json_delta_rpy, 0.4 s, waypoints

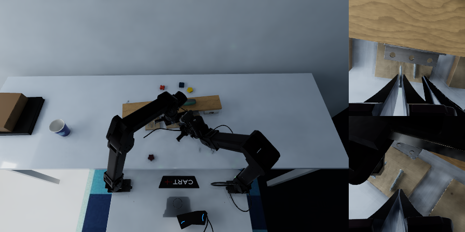R 306 -12 21, 56 59 -58, 72 -70 -1, 1. L 309 30 42, 10 -4 -99, 29 -95 7, 5. Camera -145 6 933, 49 1 -87, 1 -100 -1

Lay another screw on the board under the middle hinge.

{"right": {"position": {"x": -0.9, "y": -0.9, "z": -2.6}, "rotation": {"roll": -0.7, "pitch": 0.8, "yaw": -0.3}, "grip": 0.02}, "left": {"position": {"x": 5.3, "y": -1.0, "z": -13.8}, "rotation": {"roll": -0.2, "pitch": -0.6, "yaw": -1.0}, "grip": 0.01}}
